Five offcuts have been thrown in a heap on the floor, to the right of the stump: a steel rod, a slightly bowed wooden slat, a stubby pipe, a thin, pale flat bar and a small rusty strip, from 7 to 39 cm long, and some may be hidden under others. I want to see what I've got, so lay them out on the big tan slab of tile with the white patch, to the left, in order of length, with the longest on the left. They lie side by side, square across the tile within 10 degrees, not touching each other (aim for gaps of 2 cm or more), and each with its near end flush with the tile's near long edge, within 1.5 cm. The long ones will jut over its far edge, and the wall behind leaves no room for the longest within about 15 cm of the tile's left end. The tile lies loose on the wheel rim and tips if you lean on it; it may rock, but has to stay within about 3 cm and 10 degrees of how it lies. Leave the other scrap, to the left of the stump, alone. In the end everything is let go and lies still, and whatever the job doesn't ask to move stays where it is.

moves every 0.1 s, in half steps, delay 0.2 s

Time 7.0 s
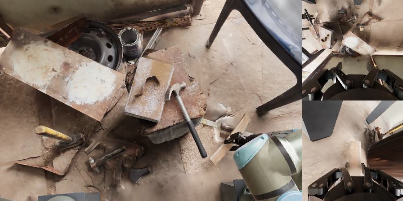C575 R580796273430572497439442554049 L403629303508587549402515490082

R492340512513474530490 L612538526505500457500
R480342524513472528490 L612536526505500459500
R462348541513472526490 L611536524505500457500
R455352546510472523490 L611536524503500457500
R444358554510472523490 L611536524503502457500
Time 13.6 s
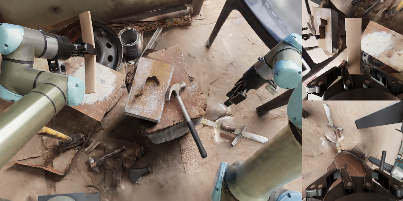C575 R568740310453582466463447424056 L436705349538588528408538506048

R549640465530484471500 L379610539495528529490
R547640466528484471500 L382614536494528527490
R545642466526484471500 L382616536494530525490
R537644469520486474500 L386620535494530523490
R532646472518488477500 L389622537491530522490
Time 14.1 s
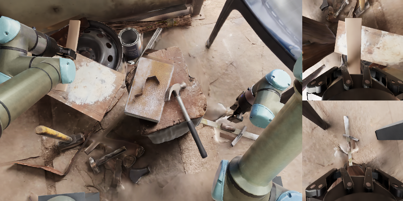C575 R579772303478596485464477410056 L408730358522596518405517527048

R521636480511492484500 L406620530491526518490
R515624483509494490500 L419618526492522515490
R507592491503496495500 L452592514495512509490
R503566493 L473568509499506506490
R500530500 L492530501
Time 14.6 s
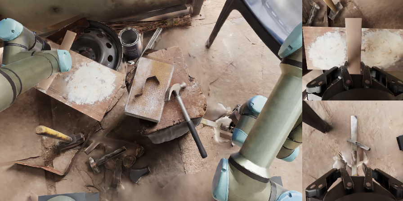C575 R585803298492600495469493405056 L387757365510599509411505545048

R500514500 L496514501
hold
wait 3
R496508501500502500500 L495508497
R494514501 L491516493
R492528501502504500500 L489538494502500498490
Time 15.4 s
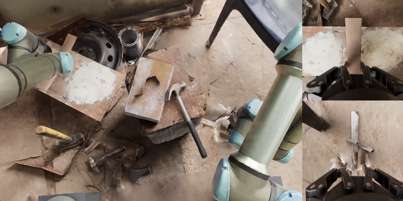C575 R585809298493600495469493405056 L384763366509599509412503547048

R492538501 L493554493
R494542501 L497556496
R496536501 L500544500
R498528498 L503530504
R498522498 L502524502
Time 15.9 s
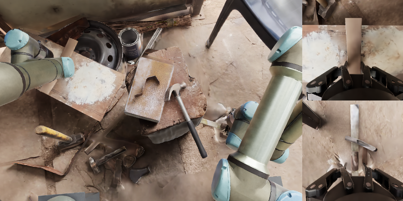C575 R584816298493600496468494406056 L383772365509599509412504547048

R498512500 L502512502
R498504502 L500506500
R498500500500502500460 L500500502500498500518
R500498500500502500460 L500500500500498500518
R500498500500502500460 L500500500500500500518
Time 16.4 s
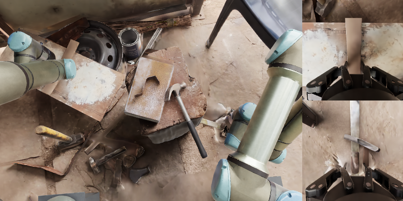C575 R583819298493600496468494406055 L383776365509599509412504547048

R500500500500500500461 L502500500500500500514
R500500502500500500469
R500500502500500500469
R500500500500500500469
hold
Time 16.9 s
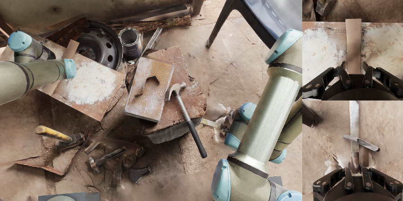C575 R583819298493600496467494406031 L383775366509599509411504546066

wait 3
R500484500 L500486500
R500470500 L500470500
R500438502 L504430499
R498418502 L510404498502498498500
R492378512495504507490 L539376489506492487490
R487356518492508512490 L564370481509486478490
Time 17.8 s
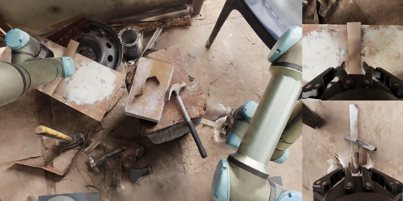C575 R583812298493600496467494406031 L384768365509599509411504546066

R477342532487512520490 L593372472511480470490
R470344538486514525490 L605382472512478465500
R463346547481518530490 L616392468512476462500
R460348549479520530490 L618394466509476460500
R454350552475520531490 L622398465509476458500
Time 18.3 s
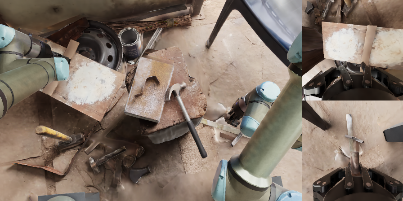C575 R578780303479597488462480410031 L401741360527594519408520535056

R450352551473518531490 L624400463509478458500
R443352550471518531490 L626402463507478456500
R439354549469518532490 L626402463505478455500
R433356546469518532490 L626406463502480453500
R431358548467518532490 L626406463502482453500
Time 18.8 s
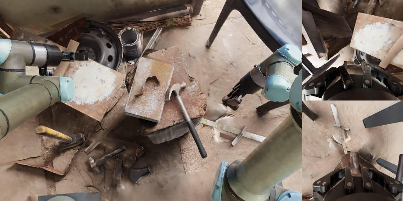C575 R567746314453584473457452424031 L429718352552579532415548521056

R424360543465516532490 L625406461502482453500
R422362543465514532490 L627406460502482451500
R416364541463512531490 L627408460500484449500
R413366539463512531490 L627410460498488450500
R409368540460510529490 L627412460496490450500
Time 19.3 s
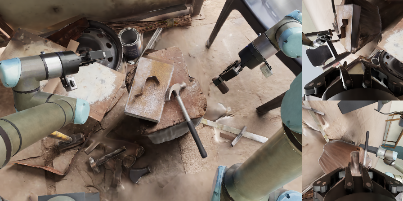C575 R550713324430559461465423446031 L458697343572555542436576510056

R409370538461510531490 L627412458496490450500
R407370538458508529490 L627412460496492450500
R405370536459506531490 L627410458495494448500
R410380533462504527490 L618416464494496452500
R414390531464502526490 L610422465494498454500
